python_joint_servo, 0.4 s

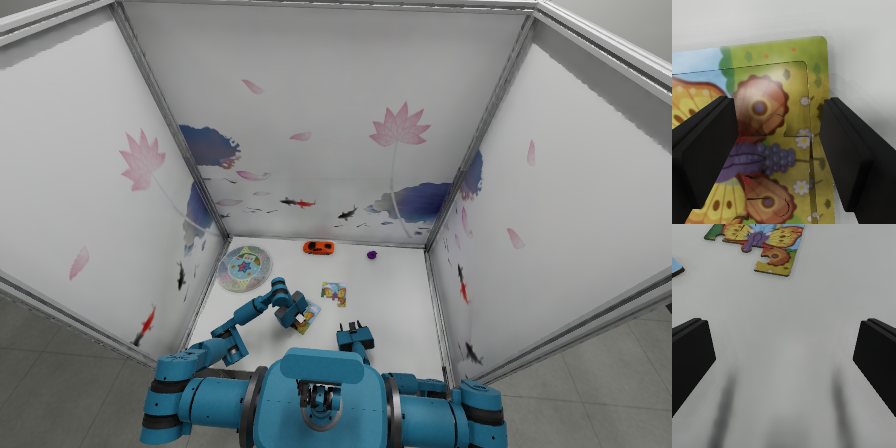R joints 115 -88 2 110 -24 -94 -109, 374 -73 59, 76 19 -63, 25 -97 1, 72. L joints -115 -87 144 -108 -38 110 56, 379 162 26, -14 -22 -97, -82 57 -1, 44. Camera -83 -29 1294, 65 4 -76, 8 -100 1
right.servo_j([2.005, -1.541, 0.038, 1.913, -0.426, -1.648, -1.898])
right.gripper.move(0.072)
left.servo_j([-1.999, -1.519, 2.512, -1.877, -0.670, 1.920, 0.982])
left.gripper.move(0.044)

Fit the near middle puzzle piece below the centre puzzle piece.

left.servo_j([-2.000, -1.520, 2.511, -1.870, -0.671, 1.917, 0.994])
left.gripper.move(0.016)
